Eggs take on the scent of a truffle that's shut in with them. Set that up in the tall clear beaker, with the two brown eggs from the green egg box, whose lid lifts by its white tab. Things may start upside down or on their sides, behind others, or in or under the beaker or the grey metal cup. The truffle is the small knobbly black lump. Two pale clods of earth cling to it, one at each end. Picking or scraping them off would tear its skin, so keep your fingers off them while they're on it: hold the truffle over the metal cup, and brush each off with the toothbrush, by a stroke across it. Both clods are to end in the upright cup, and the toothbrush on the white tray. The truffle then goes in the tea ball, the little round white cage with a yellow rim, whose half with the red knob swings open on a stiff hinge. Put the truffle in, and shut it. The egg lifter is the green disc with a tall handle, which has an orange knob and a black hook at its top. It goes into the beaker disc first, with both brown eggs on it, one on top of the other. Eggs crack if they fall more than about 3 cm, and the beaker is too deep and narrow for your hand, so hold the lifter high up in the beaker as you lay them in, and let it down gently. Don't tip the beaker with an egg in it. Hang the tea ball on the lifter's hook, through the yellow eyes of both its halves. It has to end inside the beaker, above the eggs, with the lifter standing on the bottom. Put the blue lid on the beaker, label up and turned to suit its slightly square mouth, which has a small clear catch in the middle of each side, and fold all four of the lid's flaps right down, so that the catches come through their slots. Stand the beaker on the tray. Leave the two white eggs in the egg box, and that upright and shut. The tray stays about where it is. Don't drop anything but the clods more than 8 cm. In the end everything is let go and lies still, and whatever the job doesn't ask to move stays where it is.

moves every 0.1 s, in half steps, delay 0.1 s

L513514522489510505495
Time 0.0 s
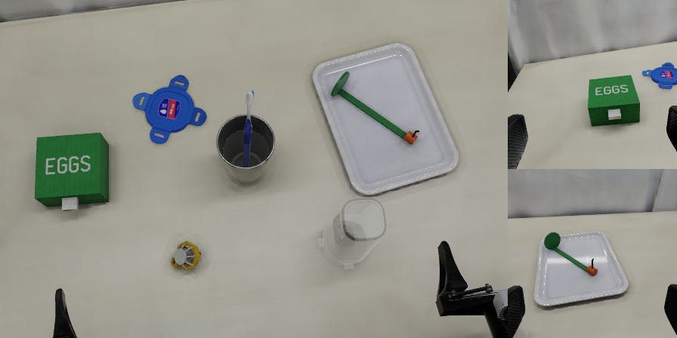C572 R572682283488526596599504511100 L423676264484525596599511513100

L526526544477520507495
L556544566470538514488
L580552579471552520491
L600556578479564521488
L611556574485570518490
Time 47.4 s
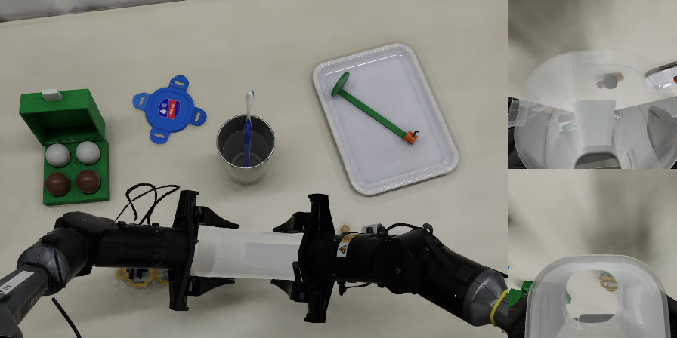C572 R506697280442580515494514401064 L489704283581559503508485599071

L500498502500500500494
L500500500500500500504
hold
R500500498500498500535
R500500498500498500535
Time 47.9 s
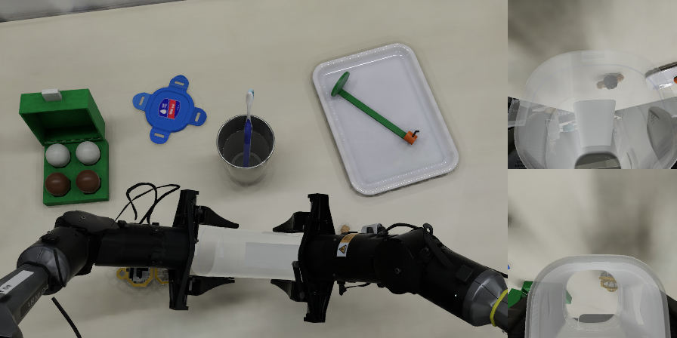C572 R506696280442580515493514401075 L489704283580559503508485598071

R511488495500498500524
R521476493500498500505
R534462488
R545454484
R545456484 L498504502511506508500
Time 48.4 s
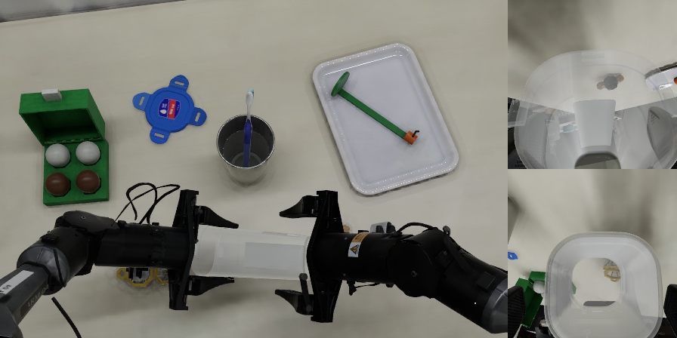C572 R508691280440578517492515402099 L489704283580559503508485598071

R540460487 L496512501520514517500
R525474493 L493516507536524531500
R514488498 L492514513549532539500
R524506517499504496494 L491506525559534540500
R539516538497510494494 L490500531563536541500
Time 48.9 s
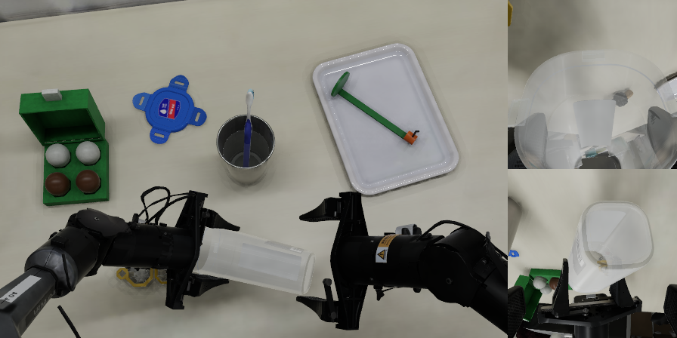C572 R515685279441579516492514401096 L487707284568573506527468591071

R564530561495516493488 L493488537567536539500
R581544574491520495488 L496480544570534538500
R590554579488522496488 L500466546570534534500
R593558575488522498488 L504458547572534532500
R595558575490522503488 L508446544572534532500
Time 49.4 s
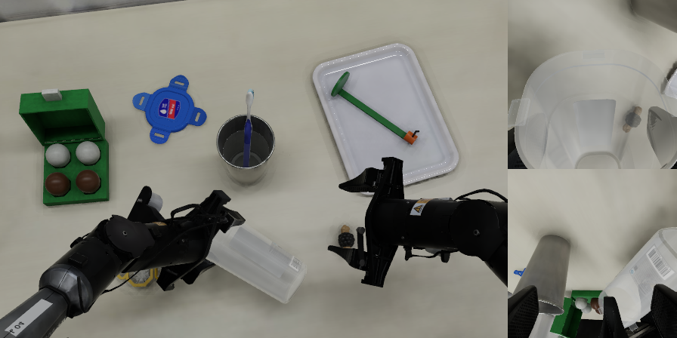C572 R529690294446581524476513404078 L487705289553581523555446564071

R595558575491524505488 L513438540575532530500
R593558573493524507488 L514434530575532530500
R593556573493524509488 L515434520575532530500
R593554575494524511488 L514444498570534534500
R592552581496526514488 L512452485568536535500
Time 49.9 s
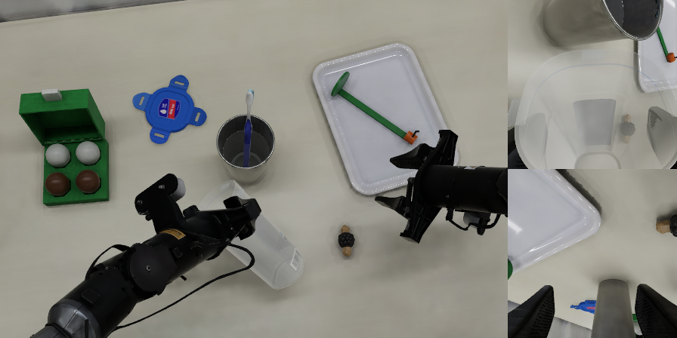C572 R552703312450580532455507411053 L492693294546573550579440514071

R588552583498524516488 L514464472565538539500
R586552582500524516488 L515470464563538541500
R573544570502520516488 L515476462563538543500
R560538561502516516491 L515478462561534543500
R531522537500508512495 L517474466561534541500
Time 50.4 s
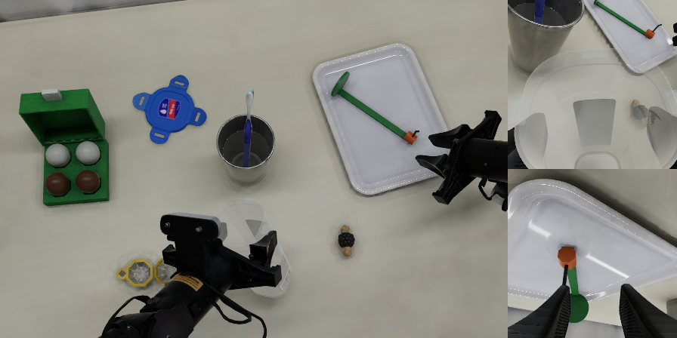C572 R568713326450577540440502420033 L496690286545563563589464472071

R510510517501502508500 L519470466559532540500
R497502504 L513490478547524529500
R496500501 L508512489536514519500
R496500499 L500528498521506507500
R494502499 L500532502514502502500
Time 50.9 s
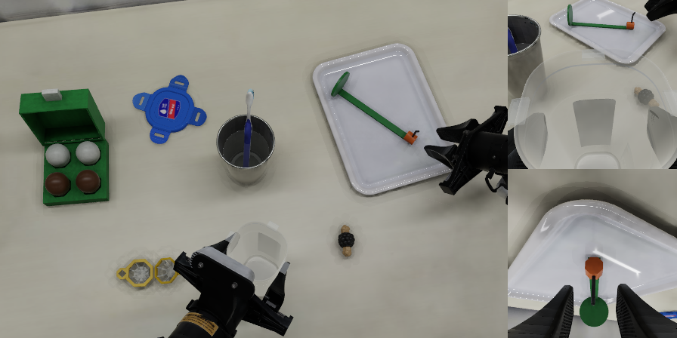C572 R571714330449575542437501422030 L500690280545553572586497448071

R496500499 L501524504508500499500
L501520504506500499500
L499508504506500499500
L498504502
L496504499
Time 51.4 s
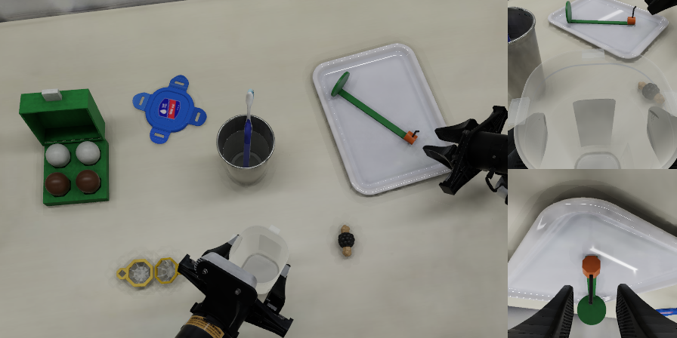C572 R571714330447574542438500422030 L500694280546550573585498448071

L496504499
L496504499
L496504499
L496502499
L496502499
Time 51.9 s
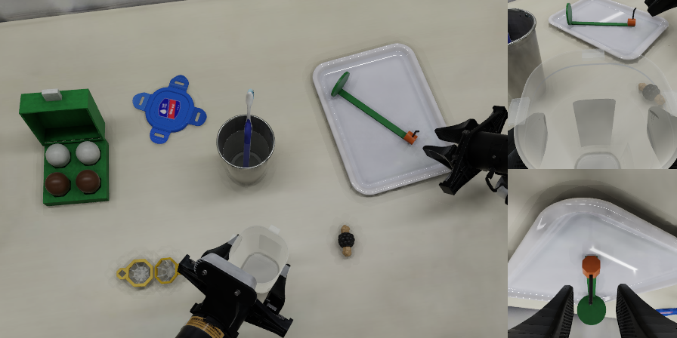C572 R571715330447574542438500422030 L500695280546549574585499448071

hold
hold
hold
hold
R488516513 L500502500500500500529
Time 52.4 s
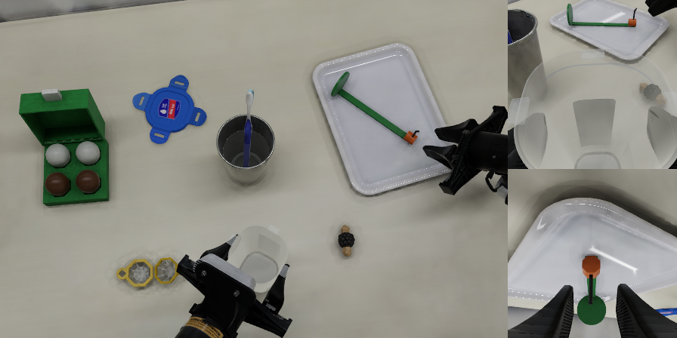C572 R571715330447574542438500422030 L500695280546549574585499448071

R476532525500500502500 L500502500500500500529
R469542532500500502500 L500500500500500500519
R469542532 L504494501
R476536527500500500500 L504494503
R483530524 L504494501
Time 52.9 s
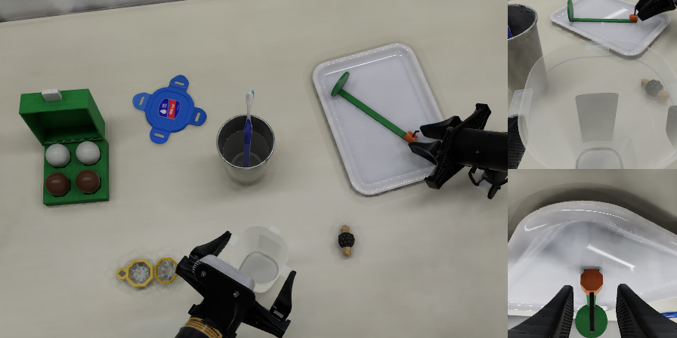C572 R566721334445573541438497421030 L499696280545550574585500448099

R490520515 L494482485
R497510510 L484472470
R499504506 L473450462
R501504504 L467438459
R502504502 L474446466
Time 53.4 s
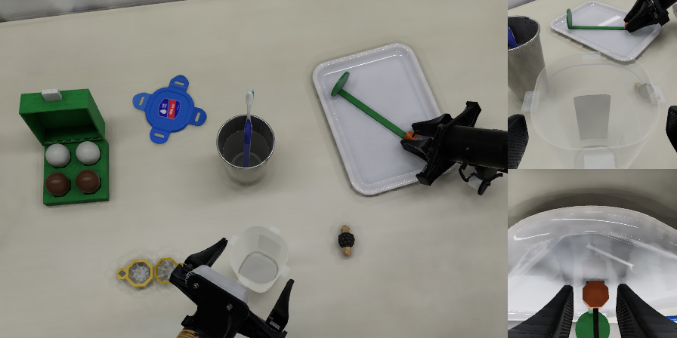C572 R564723336444572540439497421030 L498689276546548574585500447099

R500504502 L478452467495500503500
L482448467494502503500
R500500500500502498494 L502454498493502493494
R502498498500500498494 L520462531492502485494
R502498498500500500488 L534472559487504478488
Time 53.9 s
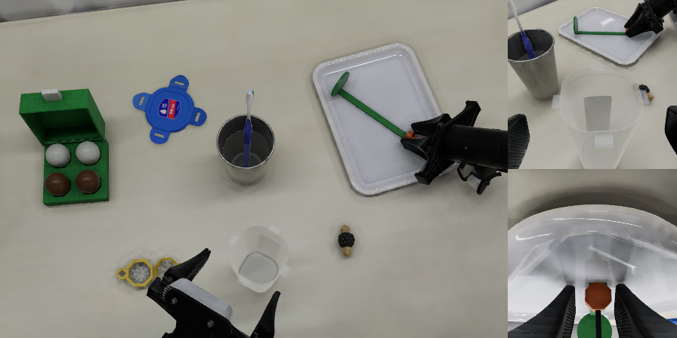C572 R564724336446573541438498422026 L493679272545550574586499448095

R502500498500500500488 L539474572485506476488
R502500498500500500489 L533484555486506484488
R500498498500500500490 L519498555481504491488
R500498498500500500494 L507508566474502497488
R500500498500500500494 L502510557476500497488
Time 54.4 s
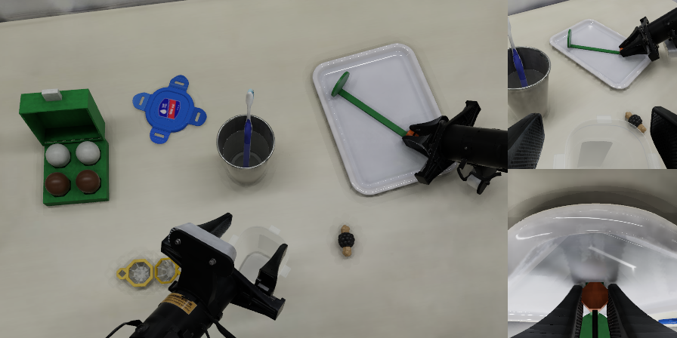C572 R564724336446573541438498422017 L498676285551551569585484449074

R500500498500500500494 L506506559476502495488
R500500498500500500504 L507504568475502495488
L507502555478502495488
R501486496 L512496558479506493488
R501472496 L519490565479510491488
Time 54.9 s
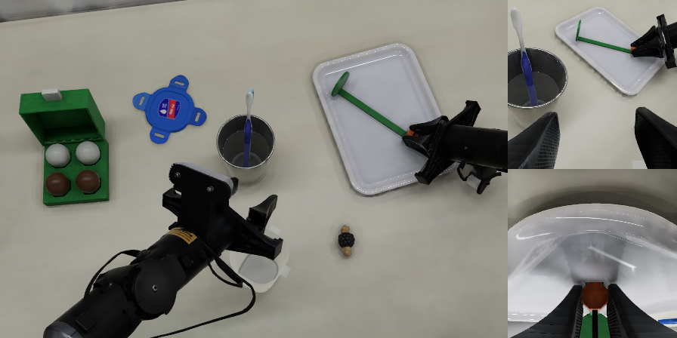C572 R564724336446573541438498421017 L498678299552560561585474454051

R499472496 L519490555483510492488
R499468496 L504502557483504504488
R499464496 L492518561480498515488
R496468497 L489518549482496516488
R496478497 L477518547487488520492
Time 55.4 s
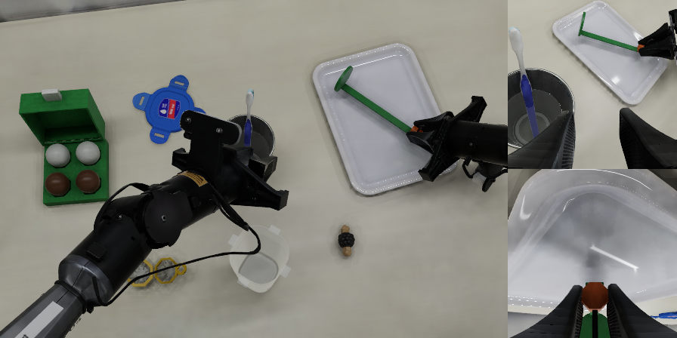C572 R565718336447574542437499422017 L499679313551570551585470456027

R494486499 L476514545493486519500
R494488501 L473510547497484520500
R494488501 L477508539498486518500
R494488501 L483502534500488514500
R496490501 L488496529503490510500
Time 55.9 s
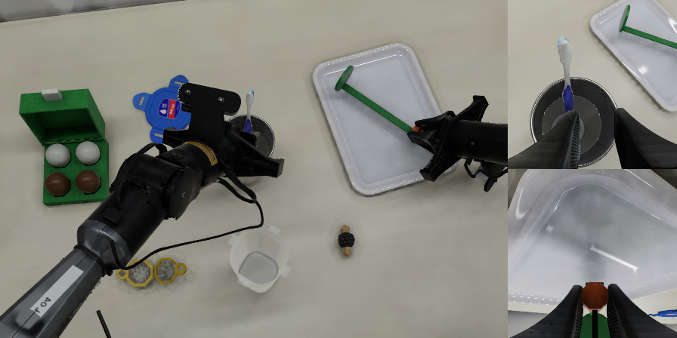C572 R565717336447574541437498422017 L495682320538576553591480465024

R498494502 L493494523505492509500
R500496502 L495494520503494506500
L497494520503494506500
L497494520503494505500
L498494518503494505500
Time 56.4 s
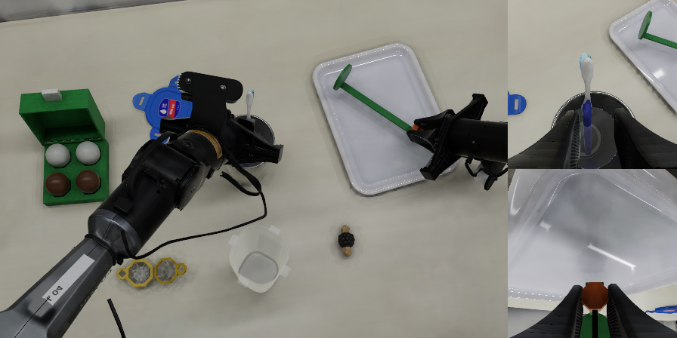C572 R564716336446573541438498421017 L493682325530576557594486469024

L498494514503496505500
L499494508
L499494504
L500494502
L502494500
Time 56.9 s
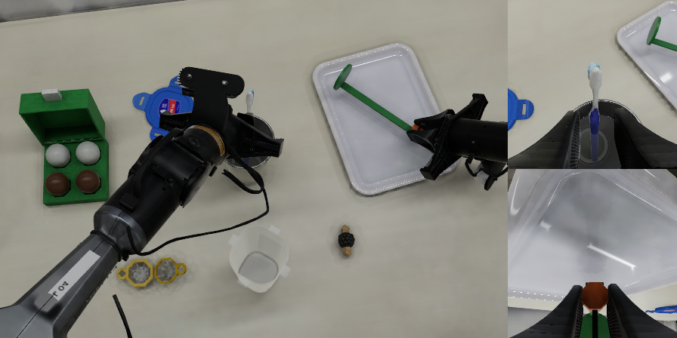C572 R564716336446573541438498421017 L492682327527576559595489470024

L502494502
L502496500
hold
hold
hold
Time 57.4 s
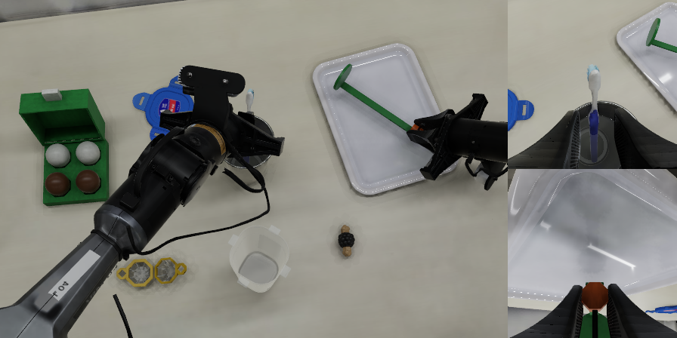C572 R564716336446573541438498421017 L493681327527576559595489471024

R498488502507488491500 L506516513500498502500
R496476501516476484500 L513534526499496504500
R490458501528460473500 L516542532
R484448500537448465500 L516544532
R478442497542440461500 L514532530
R476440497542436459500 L514522528
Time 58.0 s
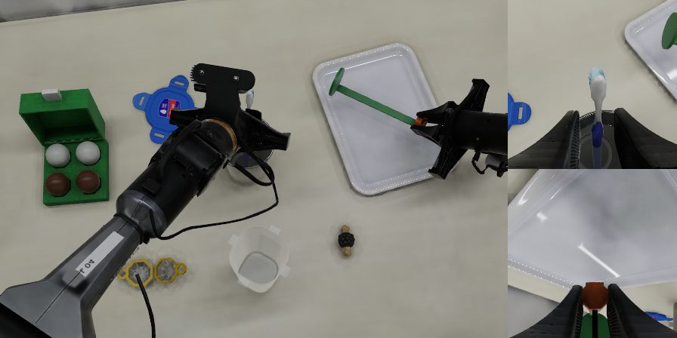C572 R564709337448574542456518412017 L495689331524578558596491473024

R475438495542436457500 L509508521
R475438493542436457500 L504500515
R473438490542436457500 L501494510
R471436490540436457500 L501492508
R469436490542436457500 L499492508
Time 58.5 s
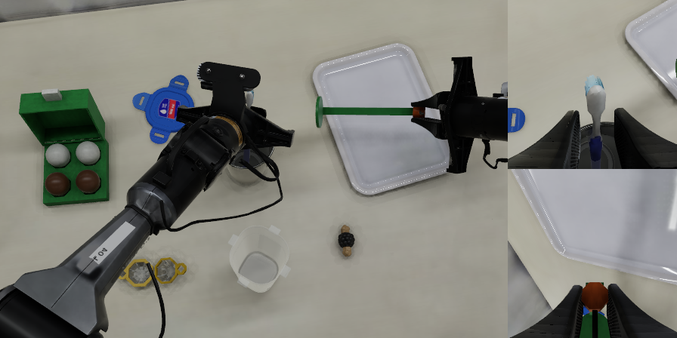C572 R559696336451577541505550414017 L496692334524578558596491472024

R467434488542438457500 L499492508
R466432485542438457500 L499492506502500500494
R462430483542438457500 L500494502502500500494
R459430478542436459500 L498496500500500500488
R457428476542436459500 L496500497500500502490
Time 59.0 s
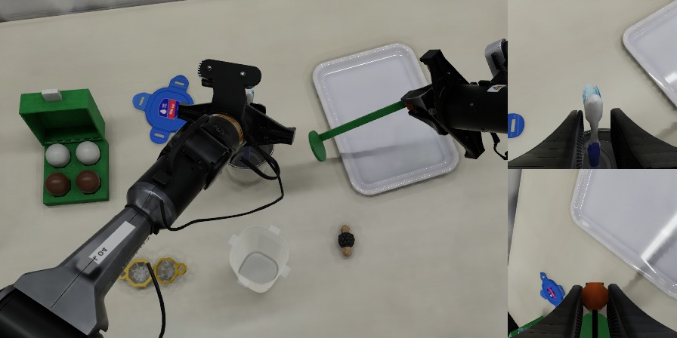C572 R553681333454578543554562443017 L497691334525577559595491472017

R453428471544436460500 L498500498500500502492
R450426469544436460500 L498500498498500500494
R446424464544436460500 L498500498498500500495
R443422460544436462500 L498500498498500500495
R438422451545436464500 L498500498500498500504
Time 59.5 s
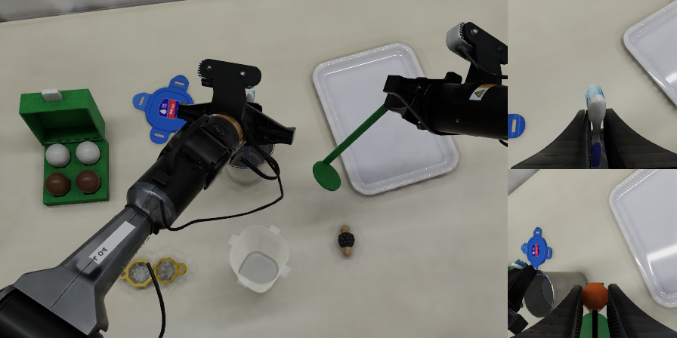C572 R541665325455578544586551498017 L497691334525577559595491472009

R435422445545434464500
R454446464532456476500
R476472483518476486500
R494492499509492495500
R495498503504496499500
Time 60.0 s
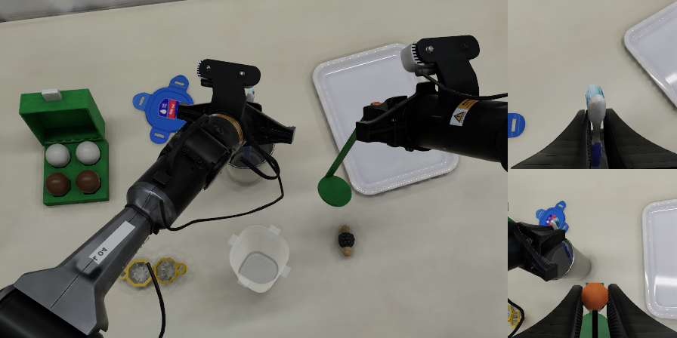C572 R534655317454577545589536530017 L496691335524577559596491473009

R495496505
R495498505
R497496506
R497498504
R497498504
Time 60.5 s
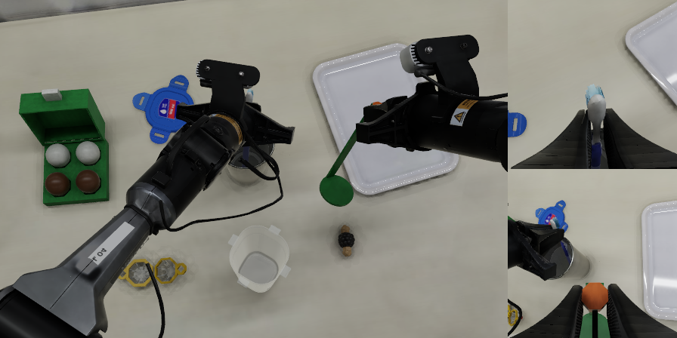C572 R534655317454577545589535531017 L496691334524577559596491473009

R497498504
R497498504
R497498504
hold
hold
hold
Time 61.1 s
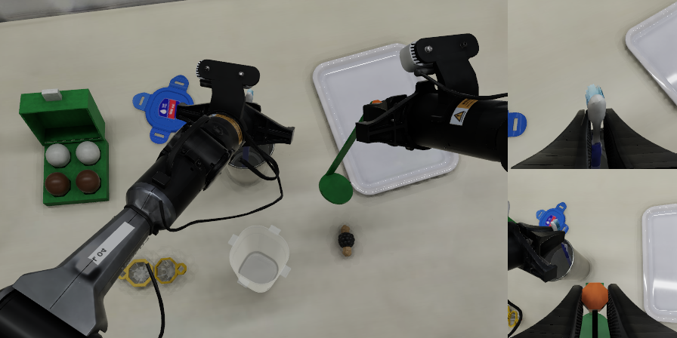C572 R533654318454576546588534532017 L496691334524577559596491473009

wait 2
R473476472514478490500
R447452444527458481500
R430434418533444476500
R430430404536440475500
R429442396532444476500
R430452392527446479500
